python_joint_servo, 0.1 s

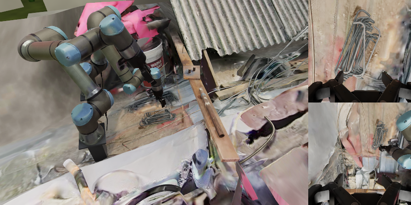R joints 45 -127 111 -96 -69 -41, 379 -267 523, 49 1 -87, -1 100 0, 87. L joints 48 -64 121 -155 -83 -54, 506 -22 69, 17 2 -99, -22 98 -2, 88. Camera 216 -903 1032, 18 67 -72, 97 -26 0
right.servo_j([0.781, -2.215, 1.931, -1.674, -1.212, -0.717])
right.gripper.move(0.087)
left.servo_j([0.838, -1.108, 2.106, -2.700, -1.446, -0.937])
left.gripper.move(0.088)

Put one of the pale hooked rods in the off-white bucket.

left.servo_j([0.833, -1.098, 2.106, -2.704, -1.443, -0.940])
